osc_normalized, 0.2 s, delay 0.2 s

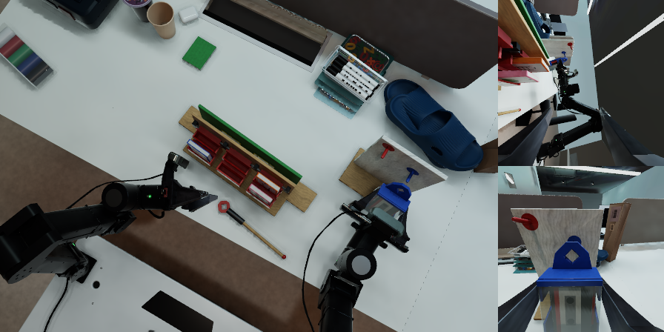R 503 -303 175, 99 -12 -4, -12 -99 0, 74. L 306 65 208, 47 -86 20, -10 17 98, 72. Camera 248 -73 1126, 17 10 -98, 48 -87 0

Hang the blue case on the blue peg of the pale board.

[0.005, -0.004, -0.003, -0.004, -0.008, -0.006, -0.39, 0.000, 0.000, 0.000, 0.000, 0.000, 0.000, -0.65]
